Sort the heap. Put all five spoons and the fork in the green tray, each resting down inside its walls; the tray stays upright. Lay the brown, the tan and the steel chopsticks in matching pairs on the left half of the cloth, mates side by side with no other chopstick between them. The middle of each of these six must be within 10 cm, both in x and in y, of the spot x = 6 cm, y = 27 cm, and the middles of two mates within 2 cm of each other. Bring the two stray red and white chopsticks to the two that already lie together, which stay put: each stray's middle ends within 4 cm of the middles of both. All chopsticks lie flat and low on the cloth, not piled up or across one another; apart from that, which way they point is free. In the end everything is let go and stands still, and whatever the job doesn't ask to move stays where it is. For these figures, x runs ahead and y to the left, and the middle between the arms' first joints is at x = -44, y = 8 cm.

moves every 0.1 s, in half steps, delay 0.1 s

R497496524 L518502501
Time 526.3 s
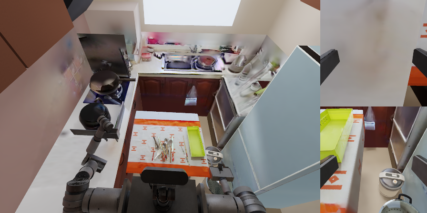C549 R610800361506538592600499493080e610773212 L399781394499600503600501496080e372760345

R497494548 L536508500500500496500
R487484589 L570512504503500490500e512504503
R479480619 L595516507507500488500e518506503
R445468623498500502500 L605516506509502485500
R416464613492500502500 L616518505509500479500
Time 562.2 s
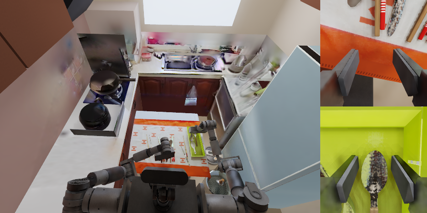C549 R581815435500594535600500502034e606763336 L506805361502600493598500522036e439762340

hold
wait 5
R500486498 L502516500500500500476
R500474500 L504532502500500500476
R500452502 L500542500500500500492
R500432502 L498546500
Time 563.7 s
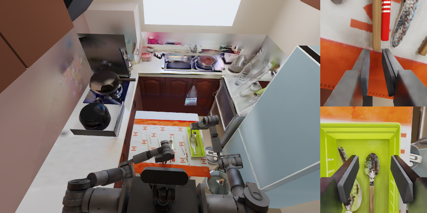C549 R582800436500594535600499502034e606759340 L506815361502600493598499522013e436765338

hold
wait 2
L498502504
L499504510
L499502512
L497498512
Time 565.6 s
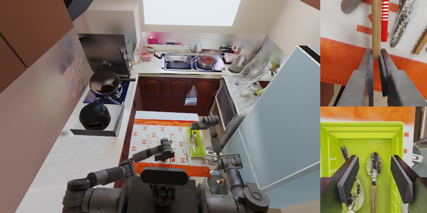C549 R581801435500594535600499502034e605759340 L505810363502600493598500522005e437763340

L504492502
hold
hold
R493500478 L480500505
R486498457500498500500 L462500508500500504496
R474500421500492500500 L431500518502500508496
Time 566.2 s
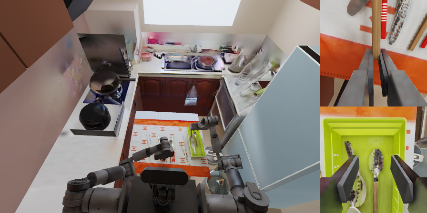C549 R579800432500594535600500502034e606762337 L504807364502600493598500522005e436763341

R464500392500488500500 L409500523503502510496
R461504378500484500500 L391504528503502514496
R459504374500482500500 L384502531503502518496
R457502372500482500500e494552432 L391516528503500516496
R457502374500482500500e488548435 L403530527503500512496
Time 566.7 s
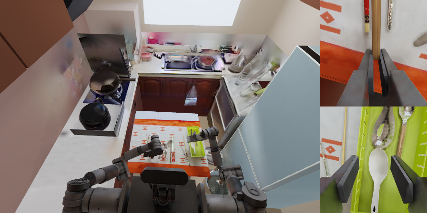C549 R569799402495594534599500516034e607774323 L478808370489599495597511520005e422765344

R455502372500482500500 L441540515502500506496
R455502372498484500500 L478546505
R462514394498488500500 L492534498e503522476
R469524416500492500500 L496520496e513520477
R485530453 L504512494498500500514
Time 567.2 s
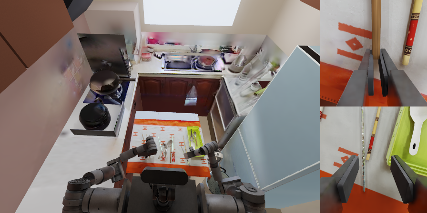C549 R559800371491594533596499529034e606784308 L467816373486599498597515520005e413769342

R495534484 L502504498498500500506
R502520496
R502506496
L500482500
L498466500
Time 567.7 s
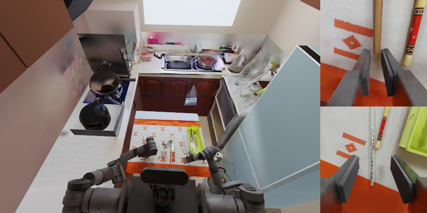C549 R557805367490594532595500531034e606787302 L467817373485599496597515520011e414770341

L477440515504504498525e493490512
L451420527506508496525e471484522
L422426544512514491507
L401436558515518489500
L387440558515518489500
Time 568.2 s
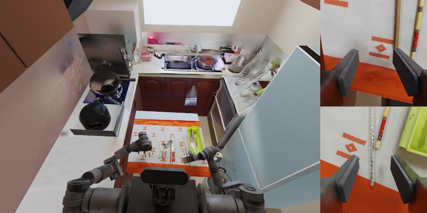C549 R557805367490594532595500531034e606787302 L456800379490599503599509512036e405766345

L385440561517520489500
L389442558516516491500
L393444554512512493500
L420460541508508496500e412460503
L447472527506502498500e438468501
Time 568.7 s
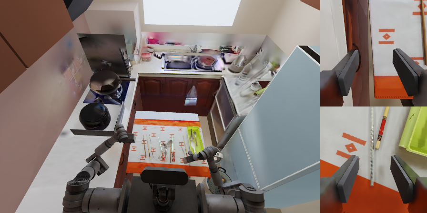C549 R557805367490594532595500531034e606787302 L429786393501599515600500495036e378760348

L469486514
L490496505
hold
hold
R498520498500500500484
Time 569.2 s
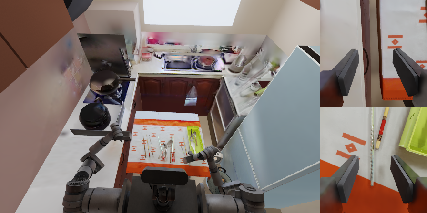C549 R557805367490594532595500531034e606787301 L423783396501598518600500495036e371756348

R494538496500500500484
R498550492500500500494
R500554494
R502542494
R502526494
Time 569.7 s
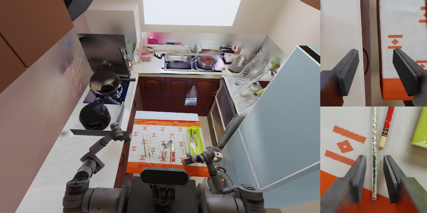C549 R556815367490594533595500530018e608789295 L423783396501598517600500495036e371756348

R500512498
R500500500
R500500500
R502502508
R500492500
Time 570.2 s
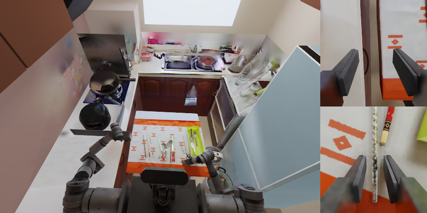C549 R556817366490594533595500530018e609789293 L423783396501598518600500495036e371756348

R500484500
R500488500
R498496502502500502482
R500500500500500500483
hold
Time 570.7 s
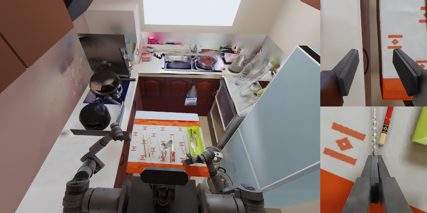C549 R556815366490594533595500530000e608789295 L423783396501598518600500495036e371756348

hold
hold
R500484500
R500470500
R498458504
R498454502
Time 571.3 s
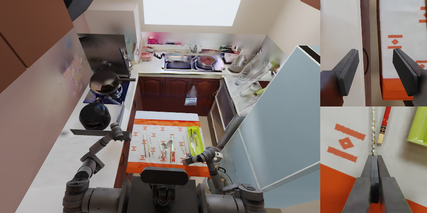C549 R557811366490594532595499530000e608788297 L423783396501598518600500495036e371756348

R498472504
R498490504
hold
hold
R498502500500500500517
R500506500500500500517
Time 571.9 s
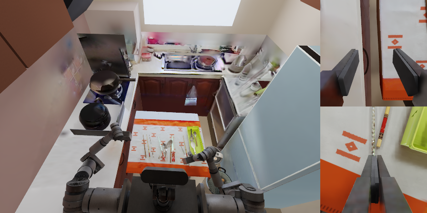C549 R557806366490594533595499530006e606787300 L423783396501598518600500495036e371756348

R500506498500500500505
R500506500
R500506500
R500506500
R500506500
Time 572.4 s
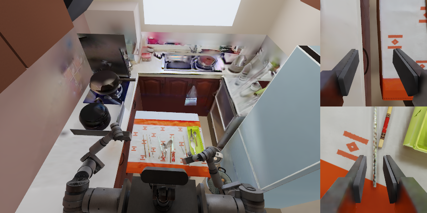C549 R556807366490594533595500531017e606787300 L423783396501598518600500495036e371756348

R500506500
R500506500
R500506500
R500508500
R500506500
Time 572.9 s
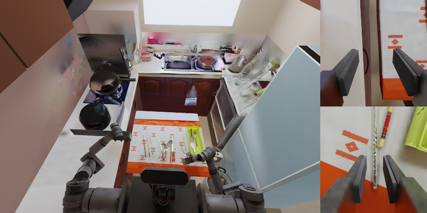C549 R556808366490594533595500530017e606788299 L423783396501598518600500495036e371756348

R500506500
R500506500
R502506498
R502506500
R500508500
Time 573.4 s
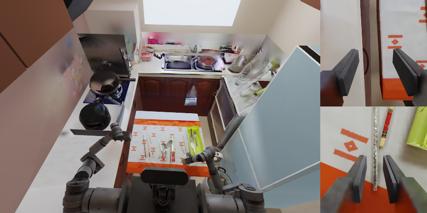C549 R556810366490594533595500530017e607788298 L423783396501598518600500495036e371756348

R500506500
R500506500
R500506500
R500506498
R500506500
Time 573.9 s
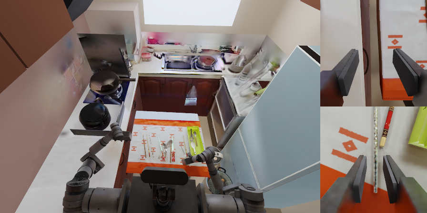C549 R556811366490594533595500530017e607788297 L423783396501598518600500495036e371756348

R500508500
R500506500
R502506500
R502506500
R500506500
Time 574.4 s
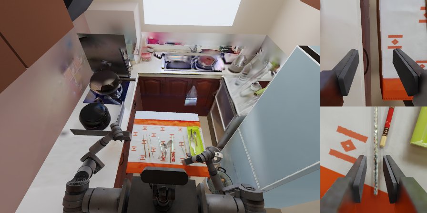C549 R556813366490594533595500530017e607789296 L423783396501598518600500495036e371756348

R500506500
R500506500
R500506500
R500506500
R502506500
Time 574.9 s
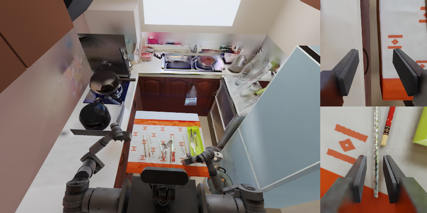C549 R556814366490594533595500530017e608789295 L423783396501598518600500495036e371756348

R500506498
R500508498
R500508500
R502506500
hold
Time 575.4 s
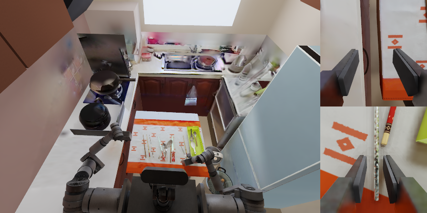C549 R556816366490594533595500530017e608789294 L423783396501598518600500495036e371756348

R500504500
R500504500
R500504500
hold
R500504500
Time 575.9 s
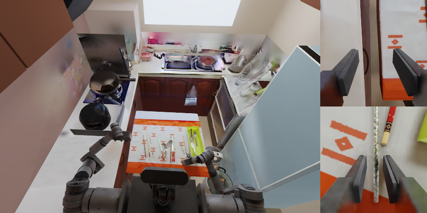C549 R556816366490594533595500530017e608789293 L423783396501598518600500495036e371756348

R500504500
R502504500
R500500500
hold
R500500500
R500498498
R500496498
hold
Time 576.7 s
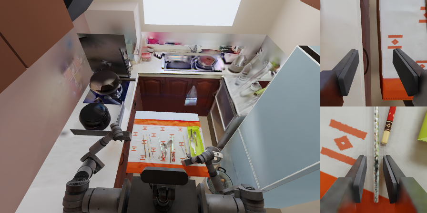C549 R556816366490594533595500530017e608789293 L423783396501598518600500495036e371756348

hold
hold
hold
R500504500
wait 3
R500510500
R500512500
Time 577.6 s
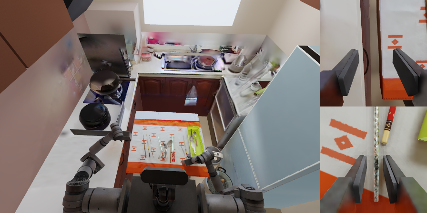C549 R556816366490594533595500530017e608789293 L423783396501598518600500495036e371756348

R500514504
R502512504
R500500500
R506518508
R502508500
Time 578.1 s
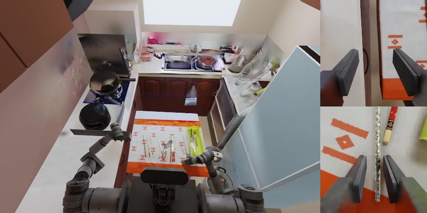C549 R555816365489594533595500531017e608789293 L423783396501598518600500495036e371756348

R504516508
R502502500
R507520510
R500500500500500500500
R500500500500500500500
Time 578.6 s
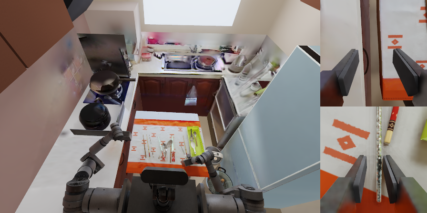C549 R555816365489594533595500530017e608790293 L423783396501598518600500495036e371756348

R505512510
R502500500
R507512510
hold
R500500500
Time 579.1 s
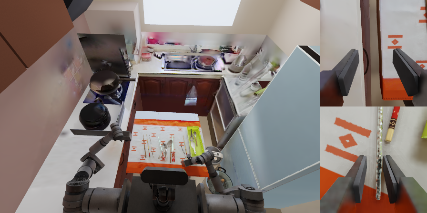C549 R555816365489594533595501531017e608790293 L423783396501598518600500495036e371756348

R500500500500500500500
hold
hold
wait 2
R500496502496500498500
R502492502490500497500
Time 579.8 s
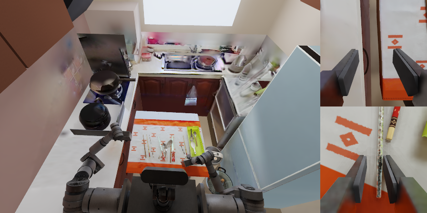C549 R555816365489594532595500531017e608789293 L423783396501598518600500495036e371756348

R500492506488500495500
R501496510486500495500
R501498510486500497500
R500498508488502495500
R500500506490502495500
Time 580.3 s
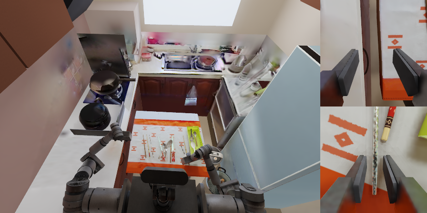C549 R556816366494598520595500530017e604787302 L423783396501598518600500495036e371756348

R498500506492500498500
R500502504492500498500
R500502504
R498504502
R500506500
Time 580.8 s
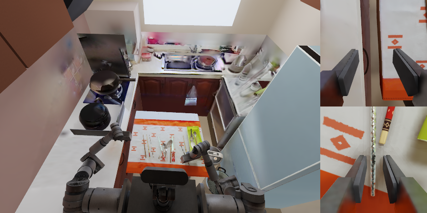C549 R556816367496599513596500529017e602785307 L423783396501598518600500495036e371756348

hold
R500502500
R500504500
hold
R500502500
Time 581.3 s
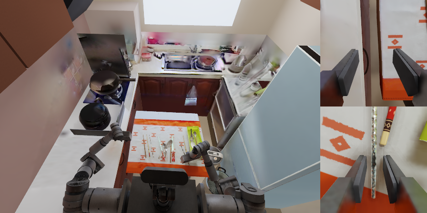C549 R556817367496599513596500529017e602785306 L423783396501598518600500495036e371756348

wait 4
R500502500
hold
R500502500500500500483
R500502500500500500483
hold
hold
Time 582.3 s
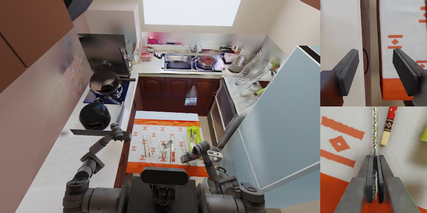C549 R556817367496599513596500529004e602785307 L423783396501598518600500495036e371756348

hold
R500486500
R500470500
R498460502
R498454502
R498472504
R498492504
